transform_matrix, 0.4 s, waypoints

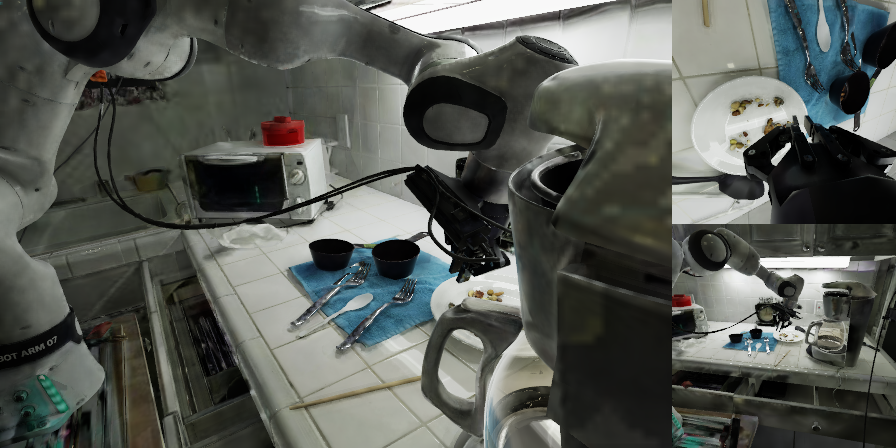R 607 -314 61, 7 35 -93, 17 92 36, 18. Camera 162 -696 374, 47 81 -36, 85 -52 -7
matrix: -0.983 0.172 0.070 0.607 0.186 0.918 0.351 -0.314 -0.004 0.358 -0.934 0.061; gripper: 0.018

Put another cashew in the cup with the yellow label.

matrix: -0.984 0.156 0.089 0.617 0.179 0.900 0.398 -0.312 -0.018 0.407 -0.913 0.060; gripper: 0.019
